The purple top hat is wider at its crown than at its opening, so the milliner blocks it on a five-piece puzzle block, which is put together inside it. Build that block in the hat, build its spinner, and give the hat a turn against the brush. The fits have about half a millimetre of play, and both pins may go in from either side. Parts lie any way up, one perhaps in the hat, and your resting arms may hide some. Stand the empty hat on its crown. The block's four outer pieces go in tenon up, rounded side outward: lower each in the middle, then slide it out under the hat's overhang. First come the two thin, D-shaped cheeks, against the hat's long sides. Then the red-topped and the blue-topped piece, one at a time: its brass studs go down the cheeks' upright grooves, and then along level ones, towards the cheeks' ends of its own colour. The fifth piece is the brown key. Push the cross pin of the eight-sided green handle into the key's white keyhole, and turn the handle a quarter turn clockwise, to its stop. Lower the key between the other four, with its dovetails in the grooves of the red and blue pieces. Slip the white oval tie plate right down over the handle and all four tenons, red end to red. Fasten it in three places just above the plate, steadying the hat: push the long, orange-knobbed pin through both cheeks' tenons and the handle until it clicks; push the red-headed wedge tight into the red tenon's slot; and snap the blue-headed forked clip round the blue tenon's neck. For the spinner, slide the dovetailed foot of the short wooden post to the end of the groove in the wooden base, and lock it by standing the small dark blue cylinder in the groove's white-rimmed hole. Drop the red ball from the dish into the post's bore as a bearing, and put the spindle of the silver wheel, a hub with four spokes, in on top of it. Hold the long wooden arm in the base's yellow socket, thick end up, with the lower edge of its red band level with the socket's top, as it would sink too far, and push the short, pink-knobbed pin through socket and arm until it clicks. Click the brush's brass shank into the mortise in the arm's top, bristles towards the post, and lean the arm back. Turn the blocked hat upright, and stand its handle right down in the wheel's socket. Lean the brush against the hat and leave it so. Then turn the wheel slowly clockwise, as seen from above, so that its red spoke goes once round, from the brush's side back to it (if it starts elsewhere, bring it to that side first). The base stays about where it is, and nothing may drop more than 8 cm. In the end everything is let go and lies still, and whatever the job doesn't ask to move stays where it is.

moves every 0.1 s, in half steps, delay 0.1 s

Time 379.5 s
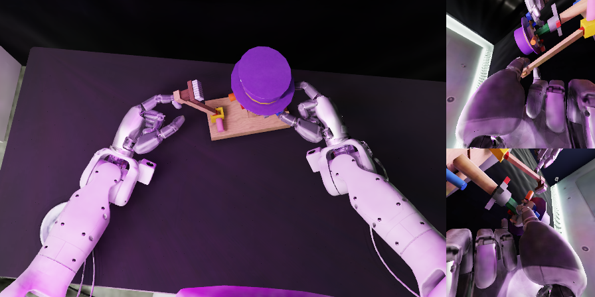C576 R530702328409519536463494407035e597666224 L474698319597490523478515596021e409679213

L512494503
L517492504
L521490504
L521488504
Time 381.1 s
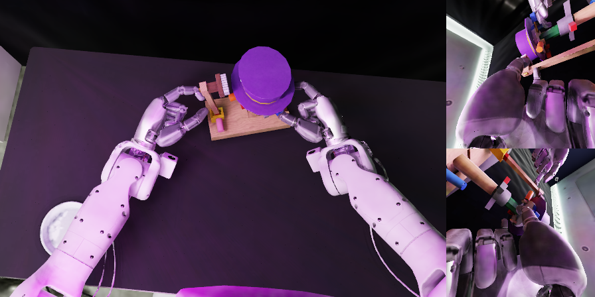C576 R530702328409519536463494407035e597666224 L487692321597490523478515596021e415682215

L510498503
L510498503
L510498501
L510498501
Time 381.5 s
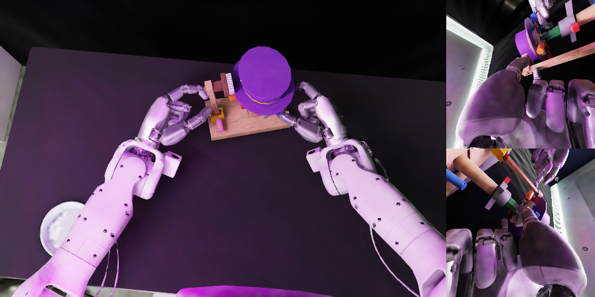C576 R530702328409519536463494407035e597666224 L489692322597490523478515596021e416682216

L502500500
L494500499
L492502499
L492500499
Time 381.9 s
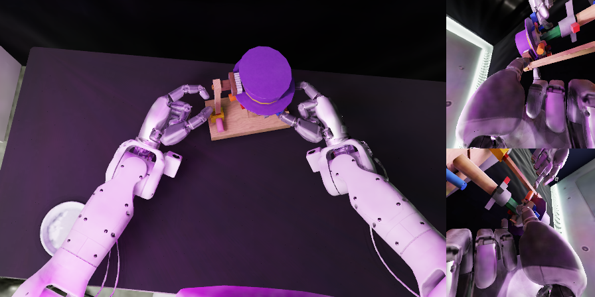C576 R530702328409519536463494407035e597666224 L489691322597490523478515596021e416682216

L492500497
L494502497
L496502498
L496500498
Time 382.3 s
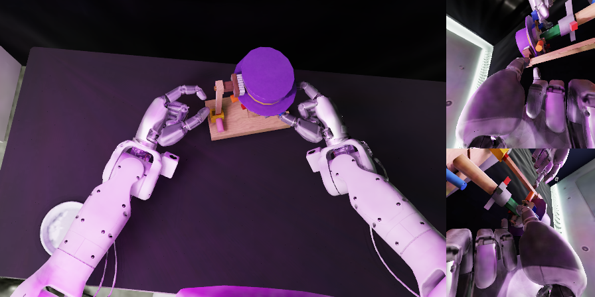C576 R530702328409519536463494407035e597666224 L487692322597490523478515596021e415682215

L494500499
L494500499
L494500499
L494502497
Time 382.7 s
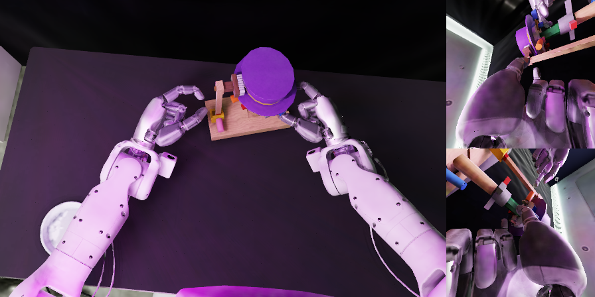C576 R530702328409519536463494407035e597666224 L486692321597490524478515596021e414682215

L492502497
L492500499
L496500498
hold
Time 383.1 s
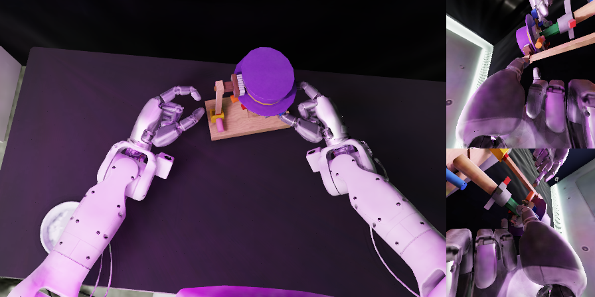C576 R530702328409519536463494407035e597666224 L484692321597490524478515596021e414681215

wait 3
R500500504498502502500e498500502
R508502517491510507500e494500505
R514504535481518512500e491498509
R519506546474526519500e486498516
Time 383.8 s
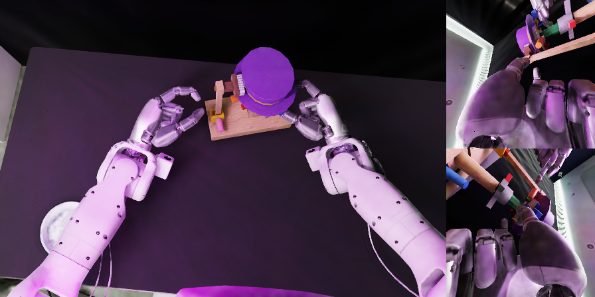C576 R531703331410518539458488410035e596665225 L484692321597490523478515596021e414681214

R522512552466530524500e482496518
R522522550459532529500e480496520
R517528544453532533500e478494520
R508534533450530536500e476494521
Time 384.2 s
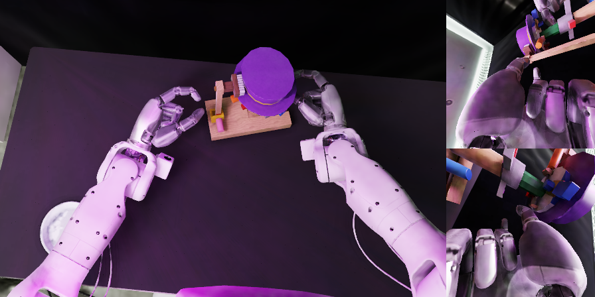C576 R536707341418514555445455430035e592664229 L484692321597490523478515596021e414681214

R498536522450528536500e476492521
R487536513450524538500e476492521
R478534502452518535500e476492519
R471528495457514533500e480492516
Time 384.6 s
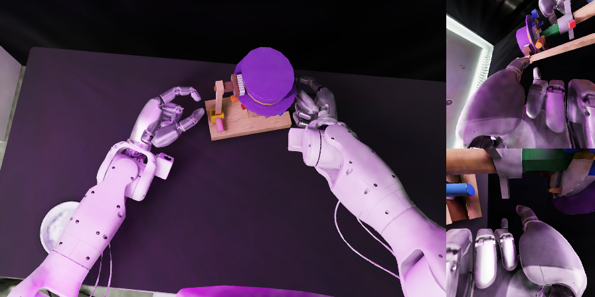C576 R536714346426516565452420465035e588663233 L484692321597490523478515596021e414681214

R471522493465512528500e481494514
R473514491472508521500e487496509
R483506494483504512500e492498505
R494502499494500505500e496498502
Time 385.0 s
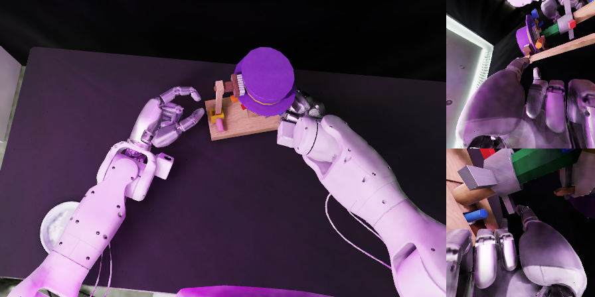C576 R530718344428518567467406489035e584662235 L484692321597490523478515596021e414681214

hold
hold
hold
hold
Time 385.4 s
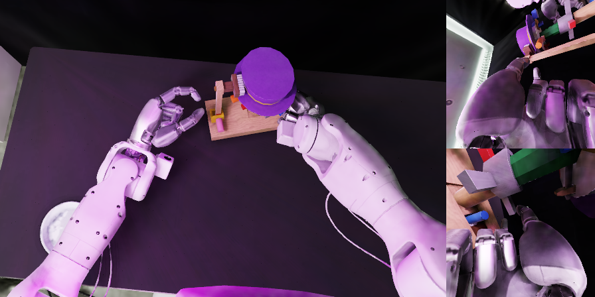C576 R530718344427518566468406490035e584662236 L484692321597490523478515596021e414681214

R493500491
R488500481
R491502477
R491500477
R500500484
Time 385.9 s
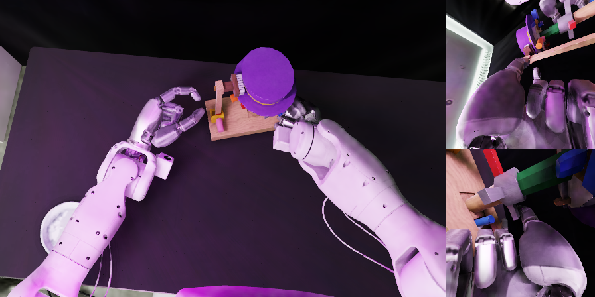C576 R527718340427518566468406490035e586662234 L484692321597490523478515596021e414681214

R509502491
R511502493
R509502491
R509500491
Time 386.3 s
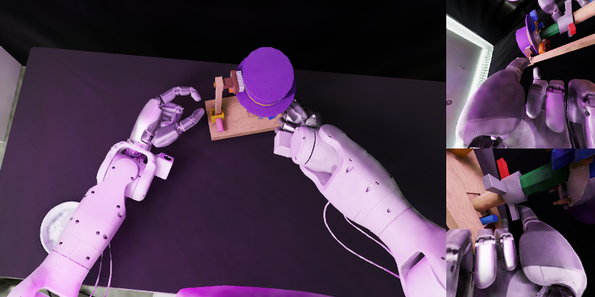C576 R529718338427518566468406490035e589663232 L484692321597490523478515596021e414681214

R509500491
R509502491
R509502491
R507502491
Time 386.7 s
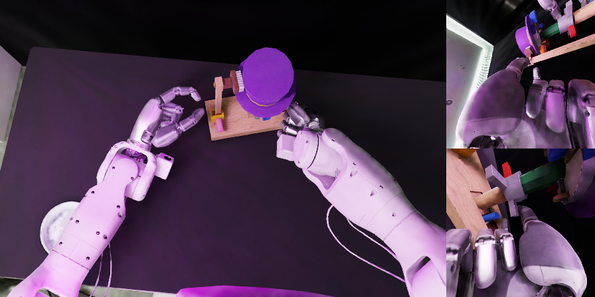C576 R530718336427518566468406490035e591663231 L484692321597490523478515596021e414681214

R505502491
R505502489
R507500489
R505500489
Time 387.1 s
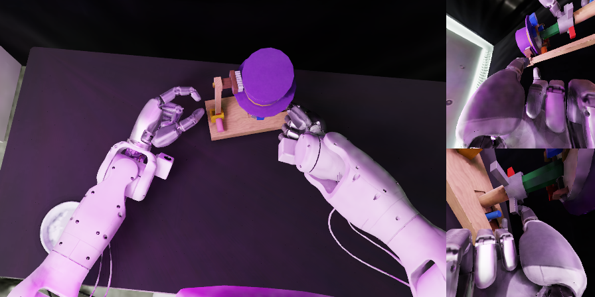C576 R531718334427518566468406490035e593663230 L484692321597490523478515596021e414681214

R503502490
R503502488
R503502488
R503500490
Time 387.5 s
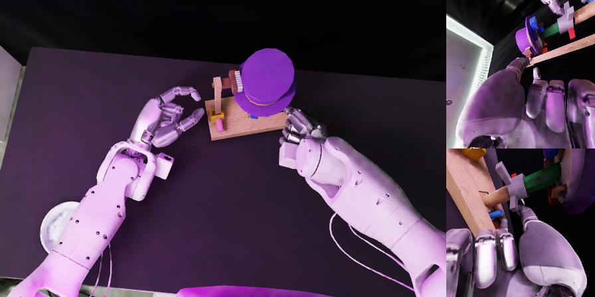C576 R531718331427518566468406490035e594663228 L484692321597490523478515596021e414681214

R501500490
R501502490
R499502488
R499500490
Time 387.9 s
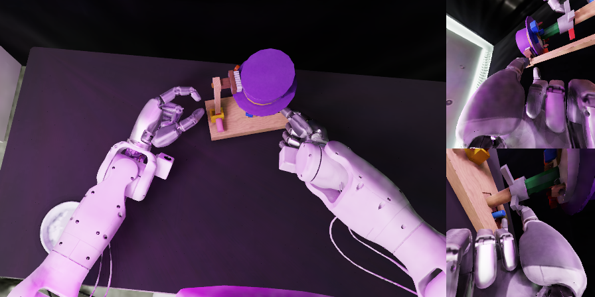C576 R530718329427518566468406490035e596663227 L484692321597490523478515596021e414681214

R497500490
R497502490
R497502490
R497500490
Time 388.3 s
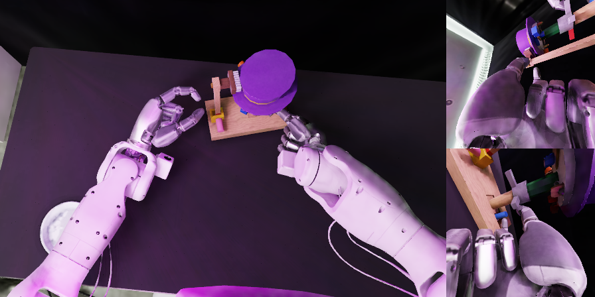C576 R529718327427518566468406490035e596664226 L484692321597490523478515596021e414681214

R495500490
R495502492
R495502492
R493500493
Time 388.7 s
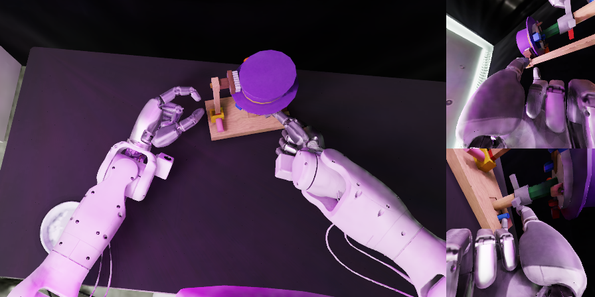C576 R528718325427518566468406490035e597664226 L484692321597490523478515596021e414681214

R493500493e500494504
R493500493e501492506
R493500495
R491500495
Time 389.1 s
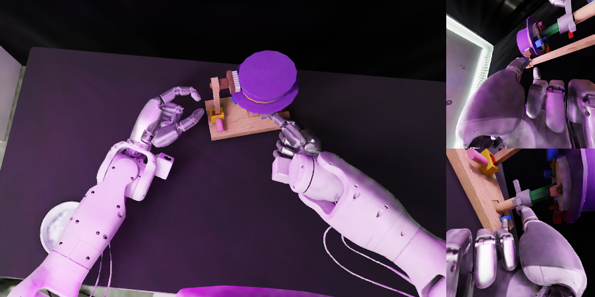C576 R526718324427518566468406490035e597664226 L484692321597490523478515596021e414681214

R489500495
R497502492
R505502491
R510502495
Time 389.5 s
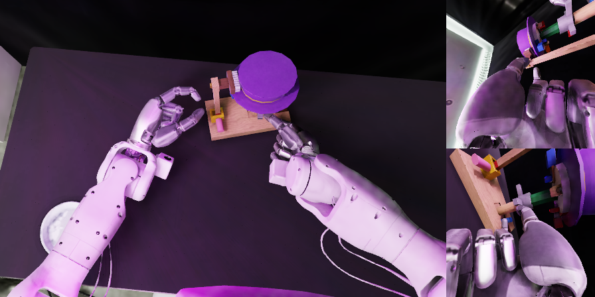C576 R525718322427518566468406490035e597664225 L484692321597490523478515596021e414681214

R510500495
R508500495
R508500495
R506500495
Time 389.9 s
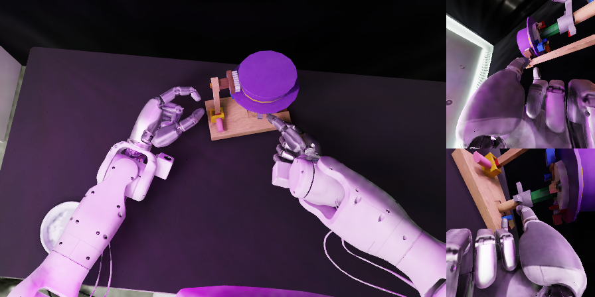C576 R527718321427518566468406490035e598664225 L484692321597490523478515596021e414681214

R506500497
R506500495
R508502495
R508502495
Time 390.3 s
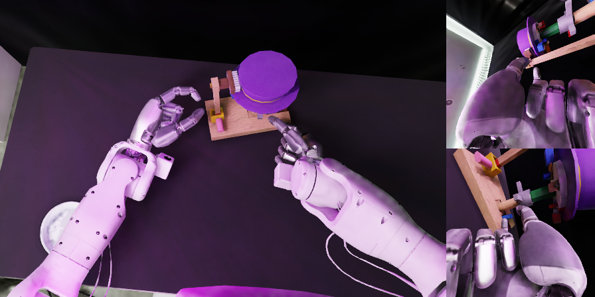C576 R528718320427518566468406490035e599663224 L484692321597490523478515596021e414681214

R506500495
R506500495e506490503
R508500495e506488503
R508500497
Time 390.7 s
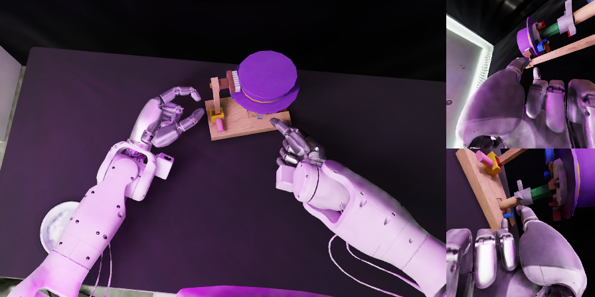C576 R529718319427518566468406490035e600662223 L484692321597490523478515596021e414681214

R504500498
hold
hold
hold
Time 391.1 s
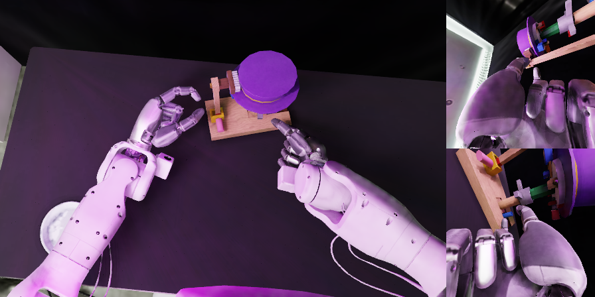C576 R529718319427518566468406490035e601662223 L484692321597490523478515596021e414681214

hold
R509502509
R516502518
R516500520
R516500520
R518498520
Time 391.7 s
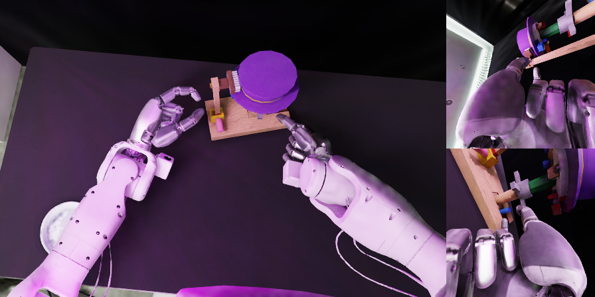C576 R533719322428518567468406491035e601661224 L484692321597490523478515596021e414681214

R512498515
R506500517
R503500524
R503498526
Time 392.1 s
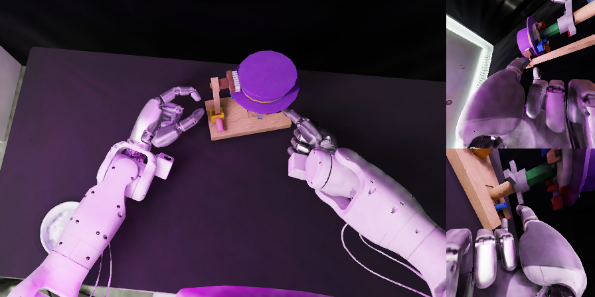C576 R536719327428518567468406491035e600660226 L484692321597490523478515596021e414681214

R503498526
R503498528
R500498518
R494500519
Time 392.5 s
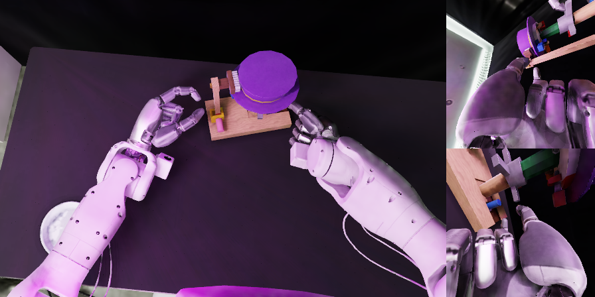C576 R537719332428518567468406491035e597659229 L484692321597490523478515596021e414681214

R490500523
R487498526
R489498525
R487498526
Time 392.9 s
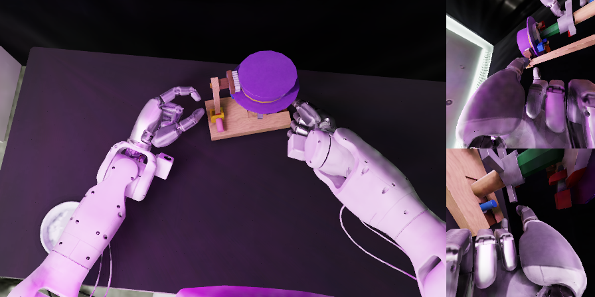C576 R536719337428518567468406491035e593659232 L484692321597490523478515596021e414681214

R490500517
R486500500
R481500488
R478500484
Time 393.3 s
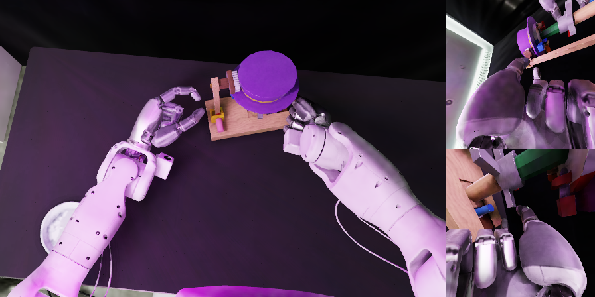C576 R532719338427518566468406490035e590660233 L484692321597490523478515596021e414681214

R480500484
R491500487
R503500488
R507500489
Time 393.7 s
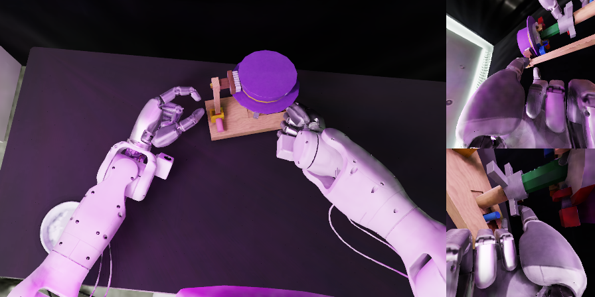C576 R530719336427518566468406490035e591660233 L484692321597490523478515596021e414681214

R505500489
R503500490
R503500490
R503500490
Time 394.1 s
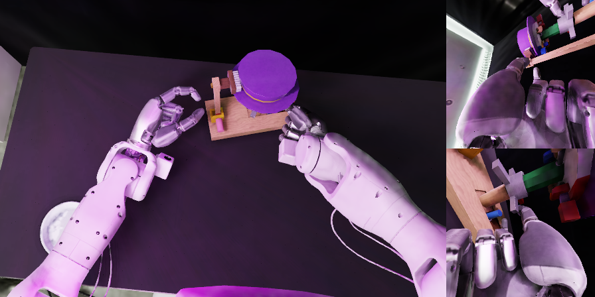C576 R531719333427518566468406490035e594660231 L484692321597490523478515596021e414681214

R503500488
R501500488
R499500490
R499500490
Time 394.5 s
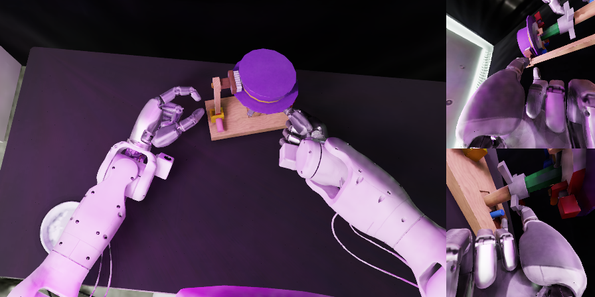C576 R531719331427518566468406490035e595661230 L484692321597490523478515596021e414681214

R499500488
R499500488
R497500490
R495500490e504492502
